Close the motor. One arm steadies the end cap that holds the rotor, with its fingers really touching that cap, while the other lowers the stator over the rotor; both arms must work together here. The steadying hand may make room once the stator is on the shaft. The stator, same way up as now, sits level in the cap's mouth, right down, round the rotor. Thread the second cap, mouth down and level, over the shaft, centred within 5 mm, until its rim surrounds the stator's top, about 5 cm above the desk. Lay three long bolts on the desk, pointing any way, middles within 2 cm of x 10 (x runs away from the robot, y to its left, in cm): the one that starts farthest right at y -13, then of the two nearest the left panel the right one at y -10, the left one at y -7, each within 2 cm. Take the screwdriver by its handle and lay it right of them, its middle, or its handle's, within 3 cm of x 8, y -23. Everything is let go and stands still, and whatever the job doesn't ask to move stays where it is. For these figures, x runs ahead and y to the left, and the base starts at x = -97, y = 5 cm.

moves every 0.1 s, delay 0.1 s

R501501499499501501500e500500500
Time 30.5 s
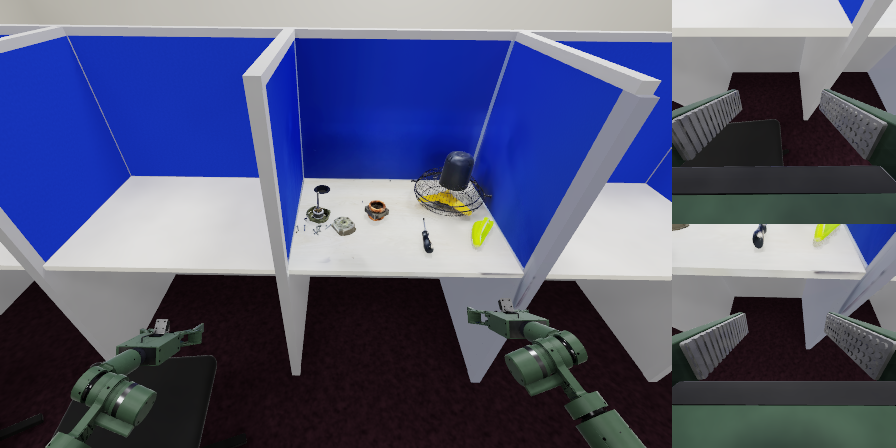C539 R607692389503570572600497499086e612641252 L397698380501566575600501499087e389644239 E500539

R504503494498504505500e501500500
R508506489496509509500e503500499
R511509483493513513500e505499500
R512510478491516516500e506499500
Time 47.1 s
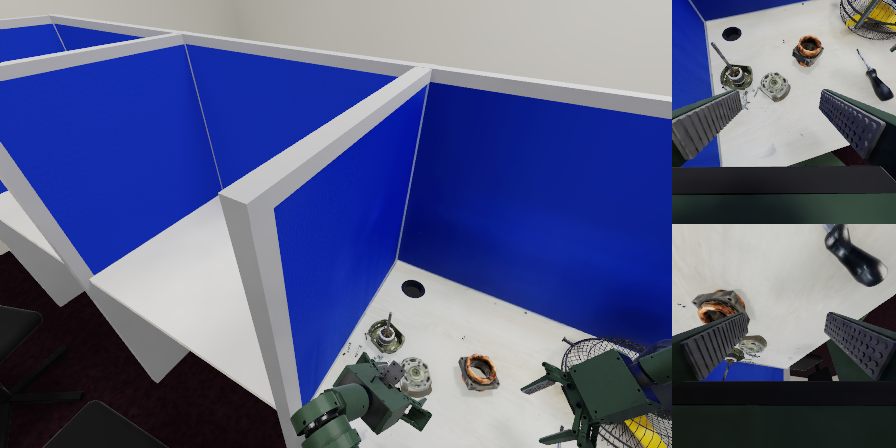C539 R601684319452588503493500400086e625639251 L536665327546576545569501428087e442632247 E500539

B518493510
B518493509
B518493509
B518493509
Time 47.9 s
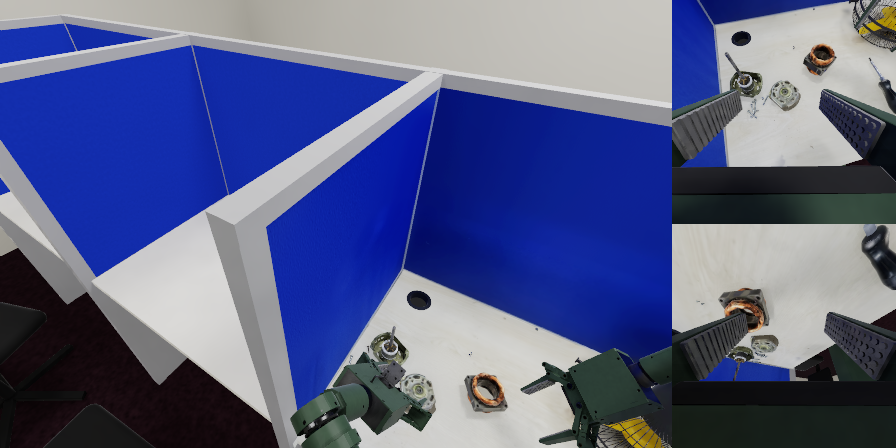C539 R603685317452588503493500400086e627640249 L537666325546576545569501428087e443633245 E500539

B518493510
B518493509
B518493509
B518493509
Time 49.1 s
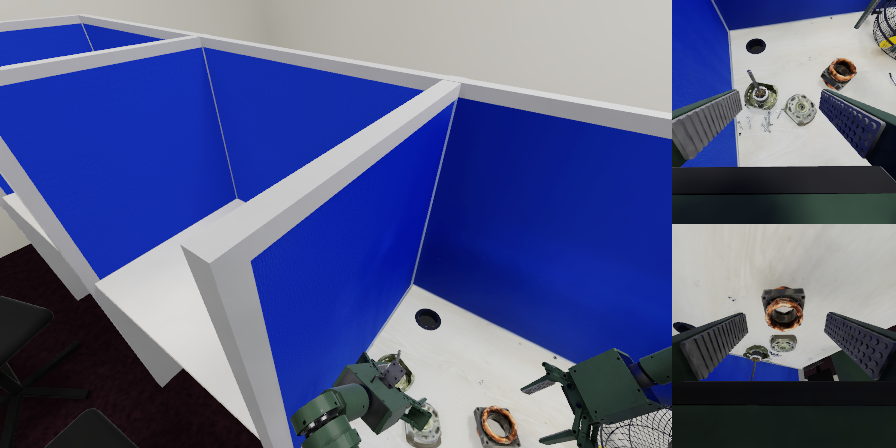C539 R603686317452588503494500400086e627641249 L537667326546576545570501428087e443634244 E500539

hold
hold
hold
hold
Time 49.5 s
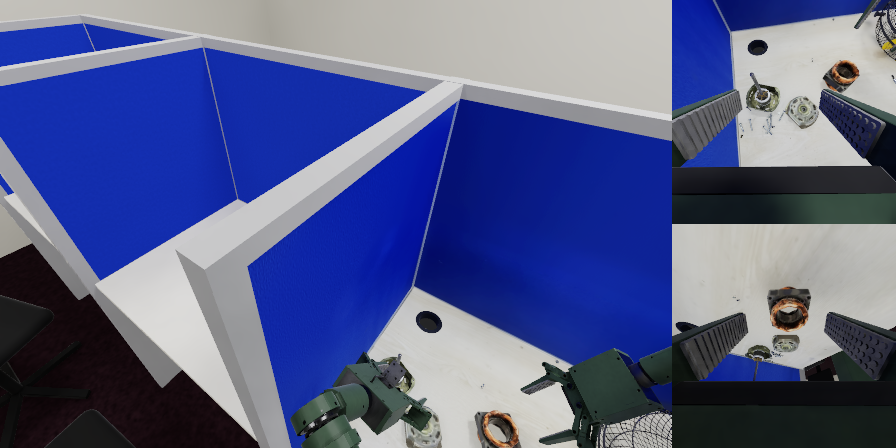C539 R603686316452588503493500400086e626641248 L537667324546576545569501428087e443634243 E494543

hold
E350579
E350579
E392536
E463505
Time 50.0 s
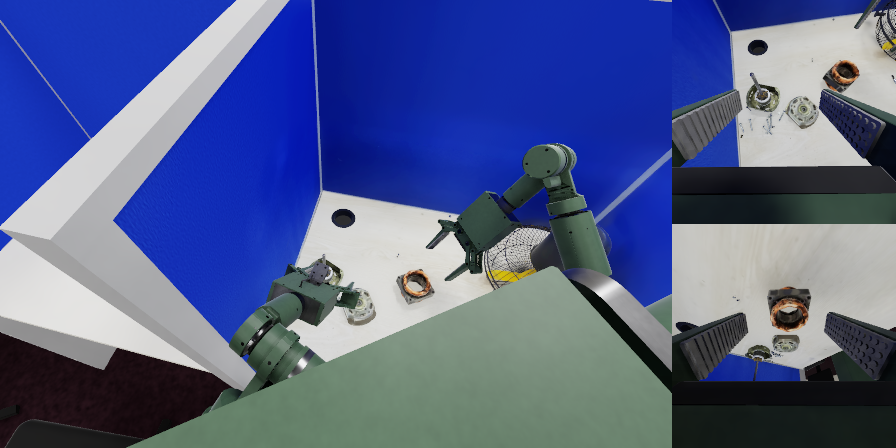C554 R562682348455588486530500405086e609637293 L498663331527576559591501458087e440630222 E476554

hold
hold
hold
L499503503501499500500e499501499
L496513511503497500500e495503498
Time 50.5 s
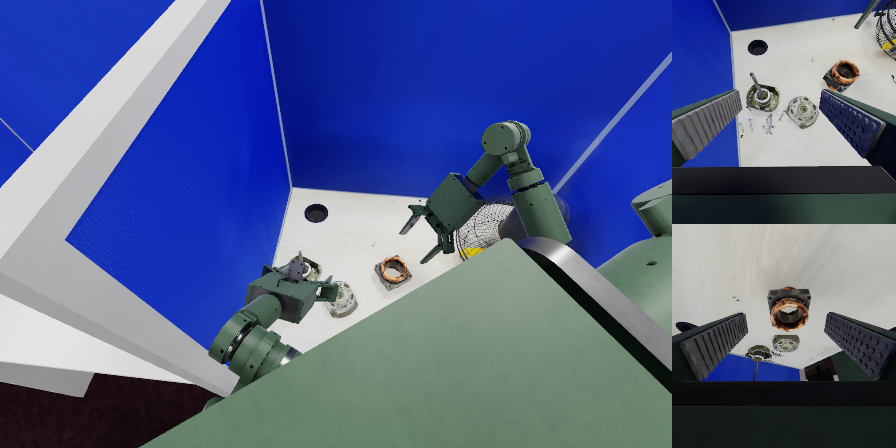C555 R546681354457588479544500410086e601636307 L485663329517576563596501472087e443629211 E470555

L493525518504496501500e490505497
L490535522506496501500e486507497
L488541523507497500500e483509495
L488546519506499499500e482508495
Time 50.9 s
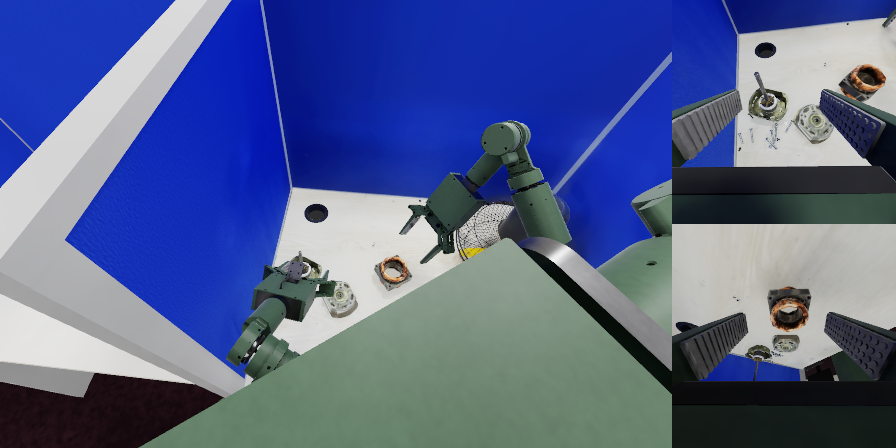C555 R546681354457588479544500410086e601636307 L481676339514570570598503478087e438632210 E470555

L490546513505500498500e482508496
L491542507504500498500e484506496
L493533503503501498500e488505497
L496520500e492503498
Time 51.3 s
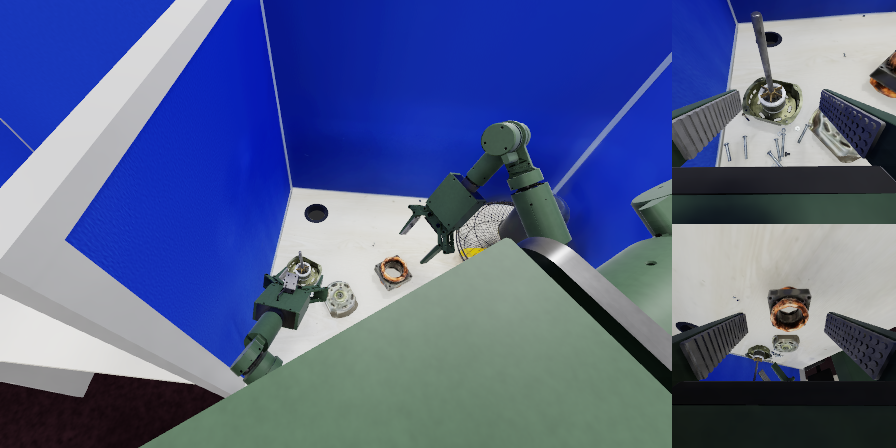C555 R546681354457588479544500410086e601636307 L478694342517564575597501478087e432634209 E470555

L498508500e497501500
hold
hold
hold
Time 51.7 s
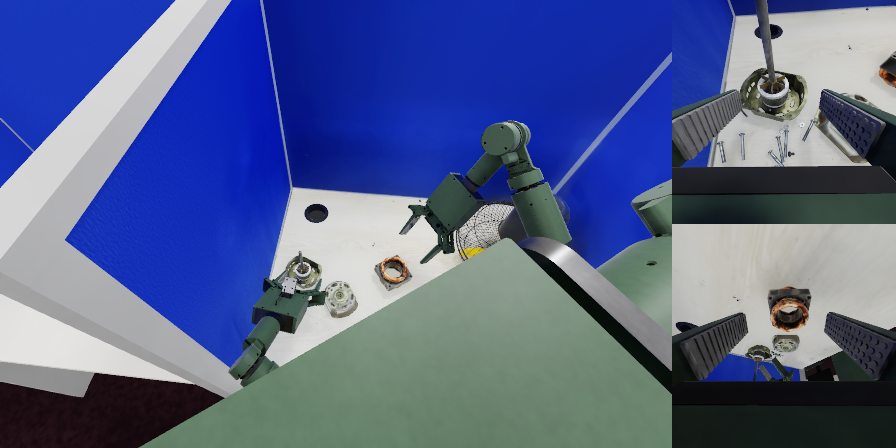C555 R546681354457588479544500410086e601636307 L478696342517564575597501478087e431635209 E470555

hold
L498500500500500500469
L497501501500500500469
L497502501500500500477
L498502500
L498501500500500500508e506499496
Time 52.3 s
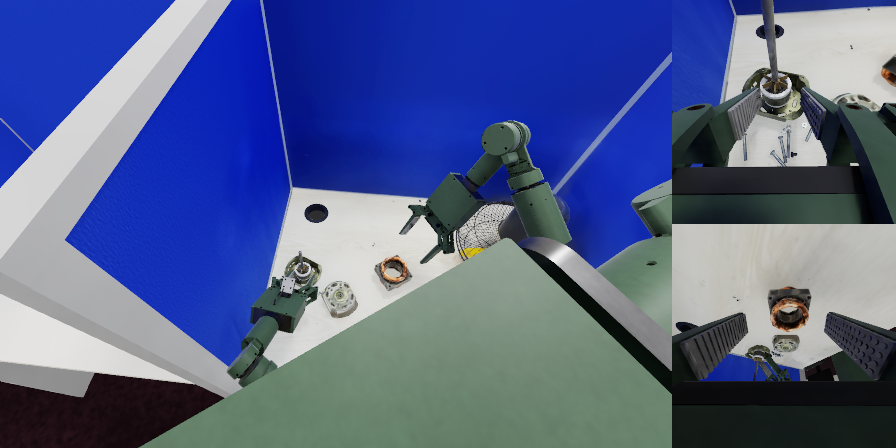C555 R546681354457588479544500410086e601636307 L477696343517564575597501478053e431635208 E470555

L498501501e507499496
L499502500
L499502500
L498501500
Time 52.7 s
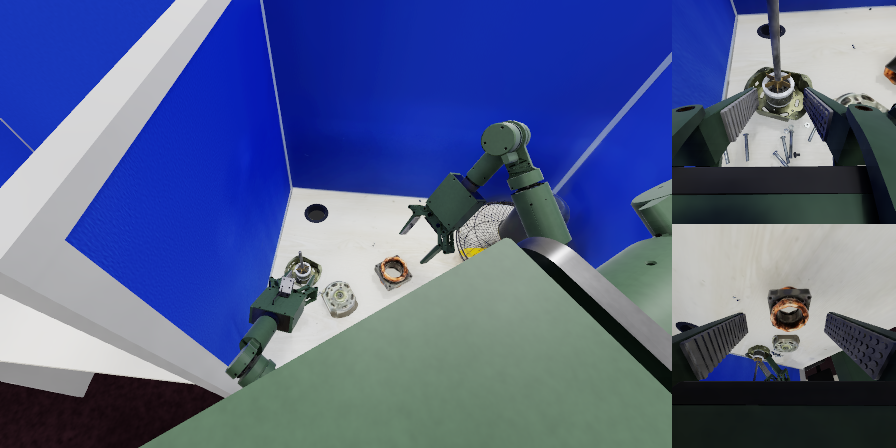C555 R546681354457588479544500410086e601636307 L476697343517564575597501478055e432635208 E470555

hold
L499501500
L500502500
L500503500
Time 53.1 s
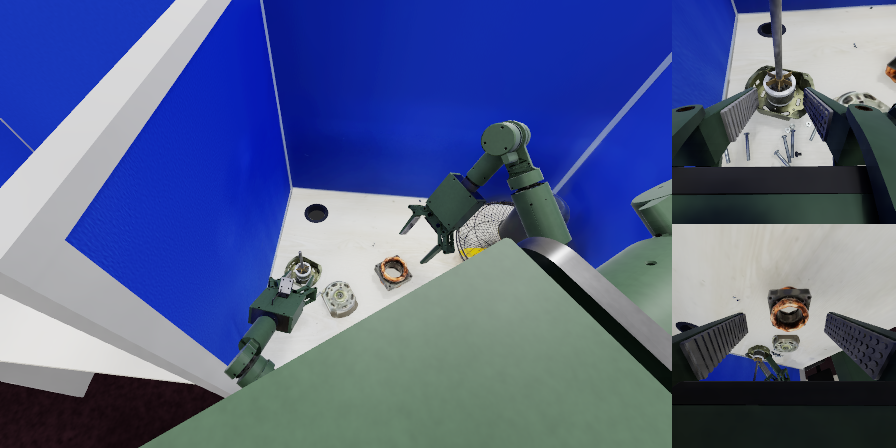C555 R546681354457588479544500410086e601636307 L475697343517564575597501478055e432635208 E470555

L500503500
L500502500
hold
hold
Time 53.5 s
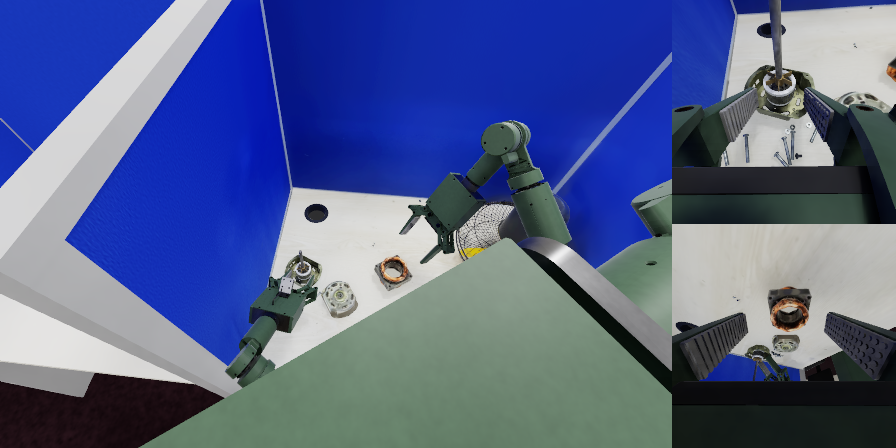C555 R546681354457588479544500410086e601636306 L476697344517564575597501477056e432635208 E470555

L499502499
L499502499
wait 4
R495510496498499503500e500502495
R487528487495498509500e499505483
R487532484495499510500e498506480
R494516491497500505500e499503489
R499503497
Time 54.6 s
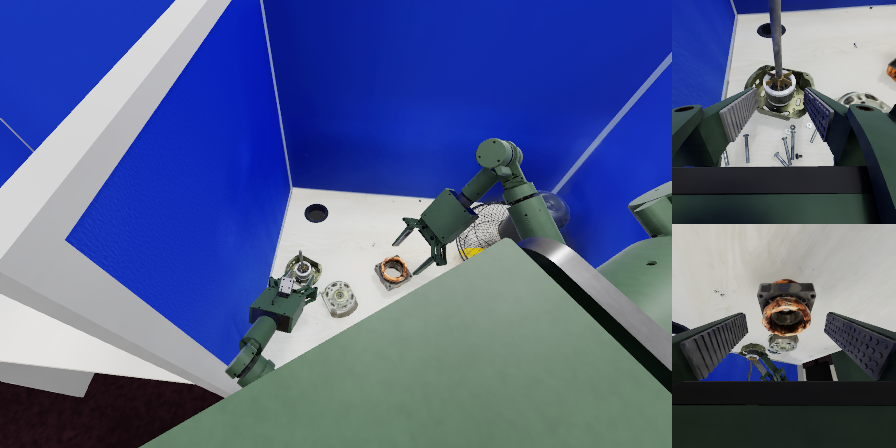C555 R542691349448581473545500411086e600638301 L476697344517564575597501477056e432635208 E470555

hold
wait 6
R497505498
R494510497
R493511496
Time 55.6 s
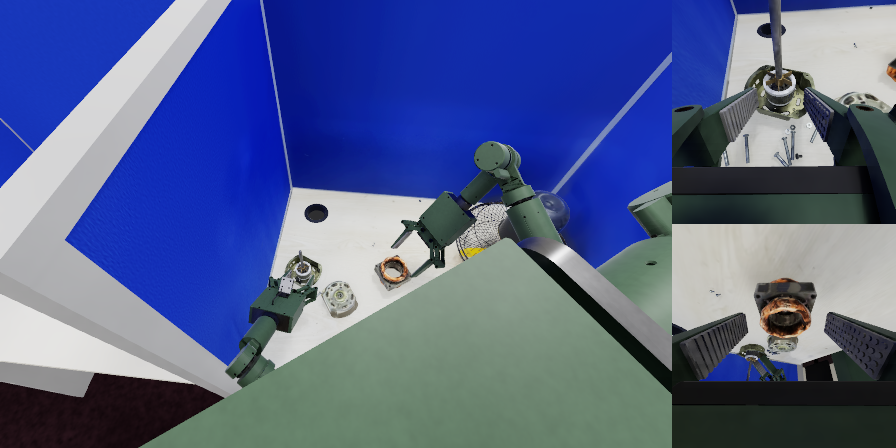C555 R541693349448581474545500411086e600638300 L476697344517564575597501477056e432635208 E470555

R493511496
R492511495
R492511495
R495509496
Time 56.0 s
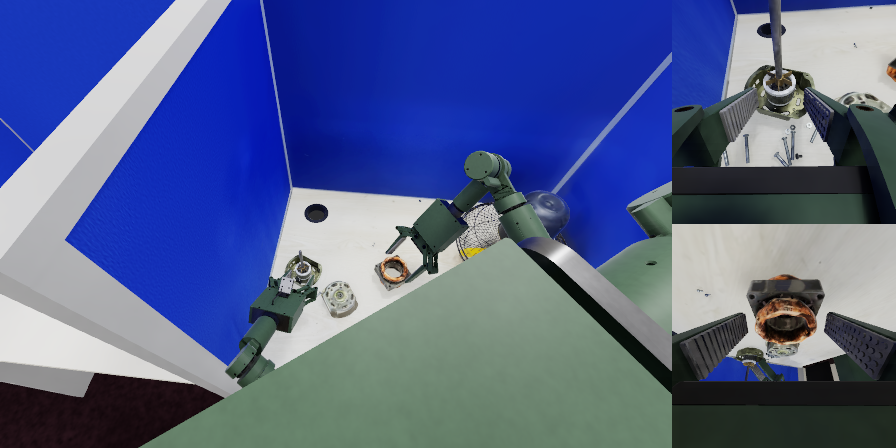C555 R537697347448581474545500411086e598639298 L476697344517564575597501477056e432635208 E470555

R495509497
R493510496
R496506497
R498503498
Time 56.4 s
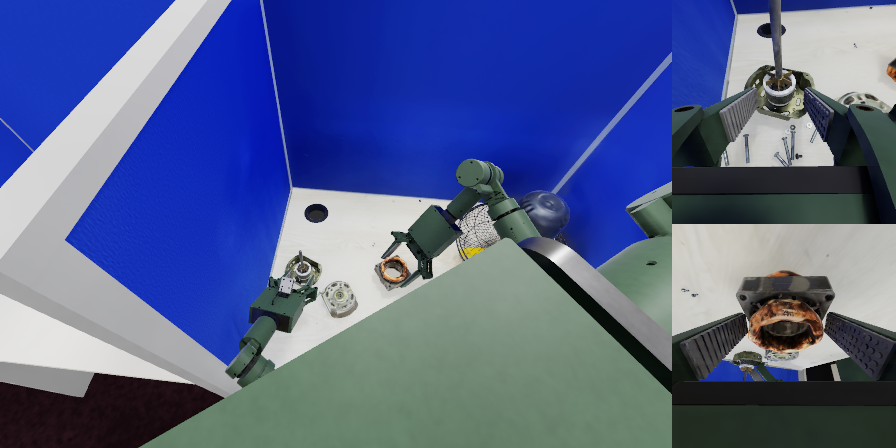C555 R535701346448581473545500411086e597639297 L476697344517564575597501477056e432635208 E470555

R498503499
R498502499500500500480
R499501500500500500480
R500500500500500500484
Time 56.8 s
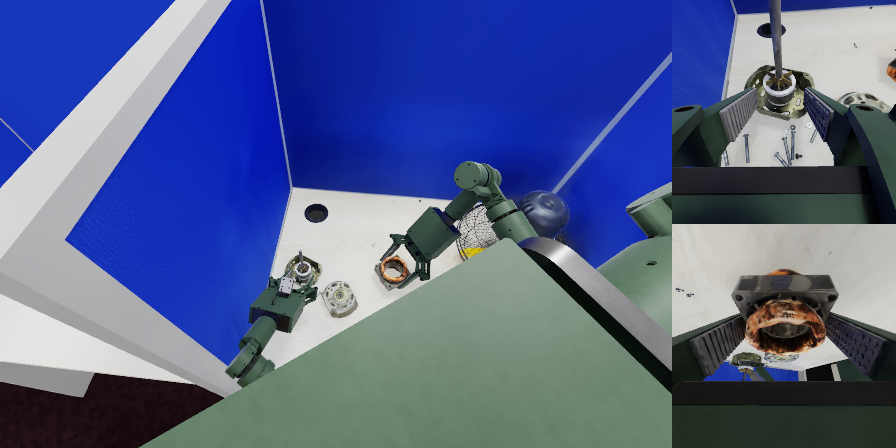C555 R535702346448581474545500411077e597639296 L476697344517564575597501477056e432635208 E470555

R500500500500500500490
R500500500500500500490
R500500500500500500490
R497492500
R495484500
R479477501500504500490
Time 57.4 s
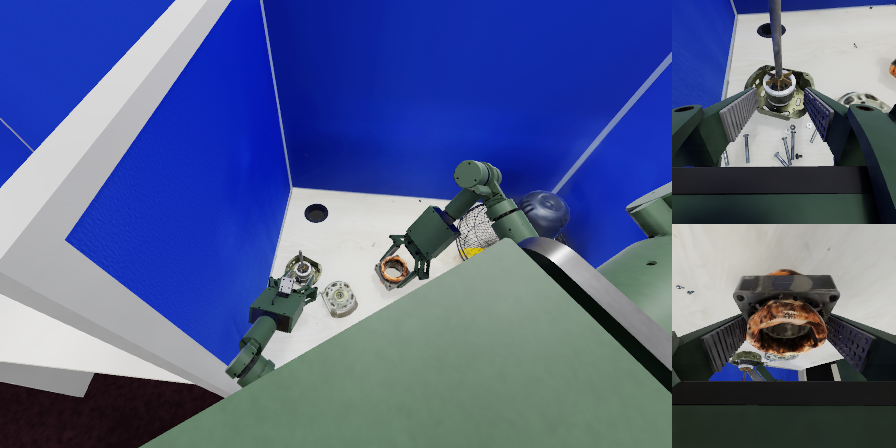C555 R534699346448581473545500411077e595639296 L476697344517564575597501477056e432635208 E470555

R466473502500509500490
R459471502501511500490
R456471502501513501490
R455471502500513501490
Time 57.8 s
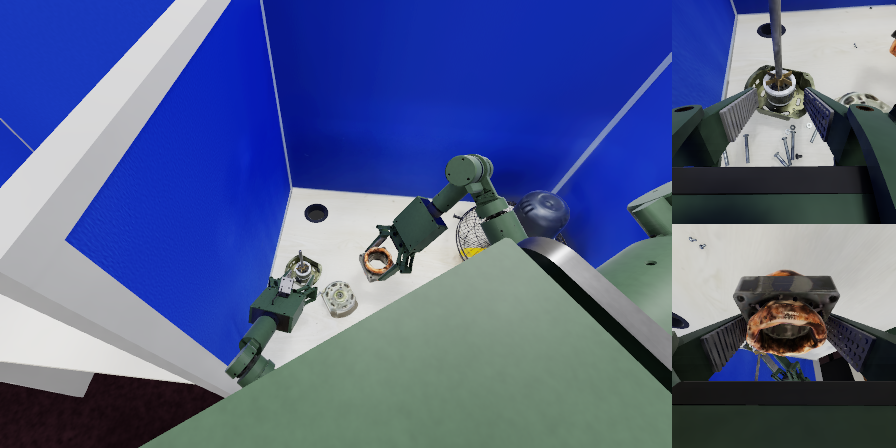C555 R518687347445582483529500404077e586640294 L476697344517564575597501477056e432635208 E470555

R455471502500513500490
R454471502500513501490
R454471501500512501490
R455471502501512500490
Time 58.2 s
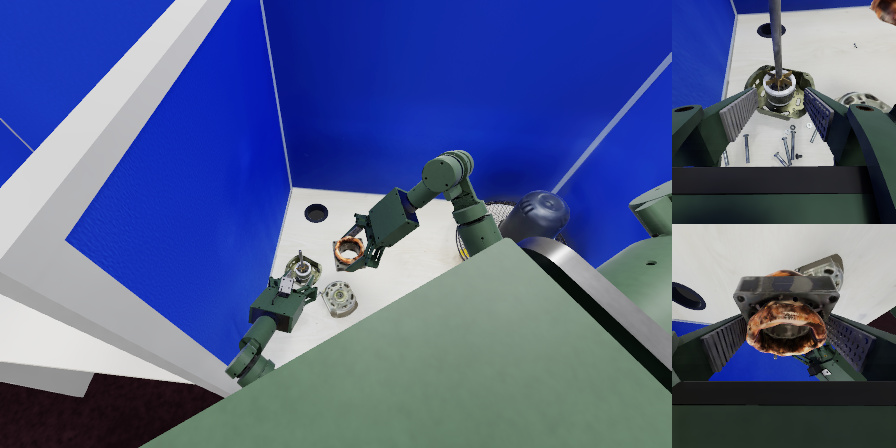C555 R499675348443582494509499400077e572639292 L476697344517564575597501477056e432635208 E470555

R455471502501513501490
R455471501500513501490
R454471501500513500490
R462476501501510500490
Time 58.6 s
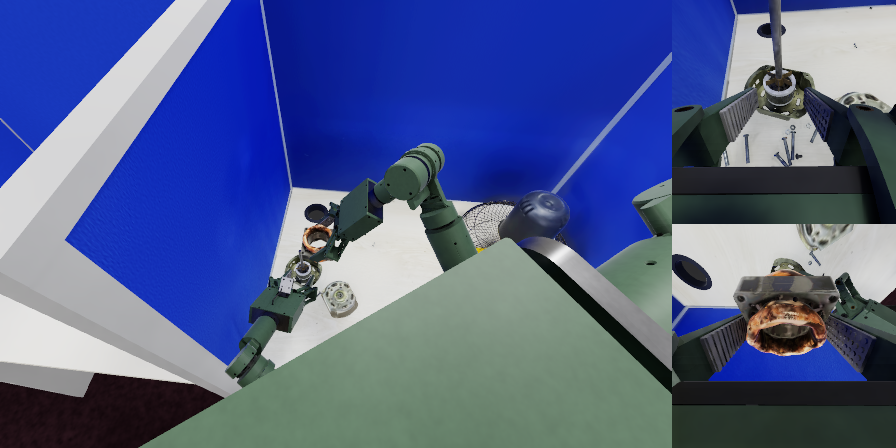C555 R480664349443582506488499401077e559636290 L476697344517564575597501477056e432635208 E470555

R470481500500508501490
R484490500500505501490
R495496500
hold
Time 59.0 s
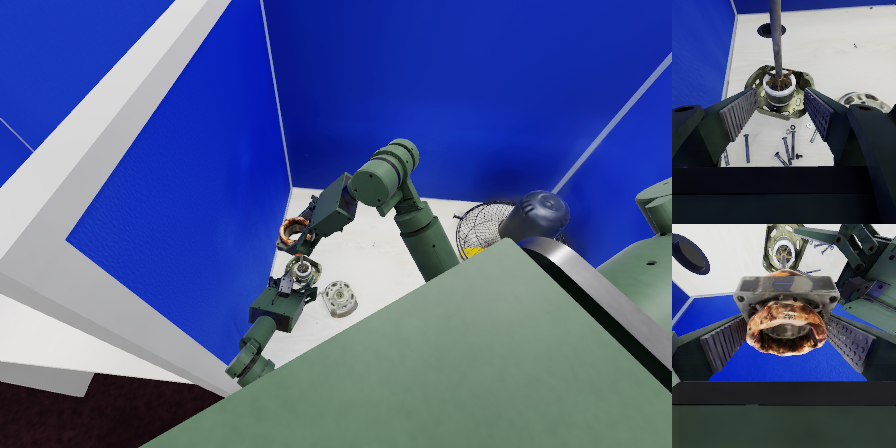C555 R473659349443582511481500402077e553633288 L476697344517564575597501477056e432635208 E470555

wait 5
R499507501e503501499
R497526502e510505492
R498547503e517508485
R502558501499501499490e521508482
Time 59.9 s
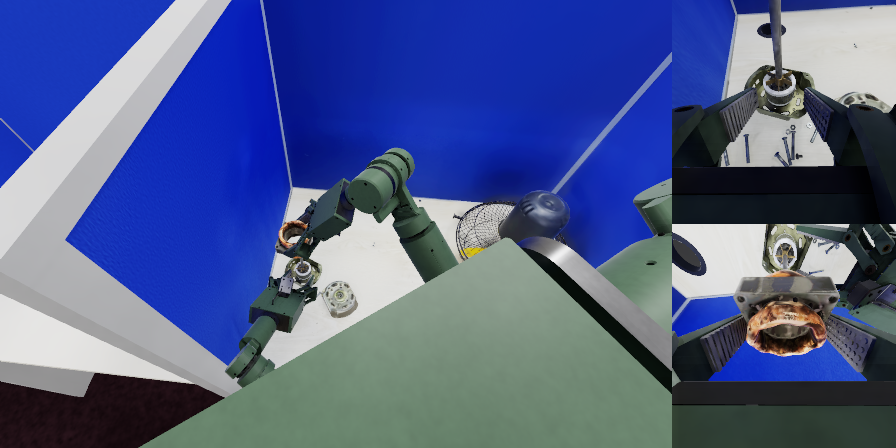C555 R471669350442581511481500402077e556635286 L476697344517564575597501477056e432635208 E470555

R505555499e520507483
R505537497500501499490e514504487
R503515498e506502493
R501503499
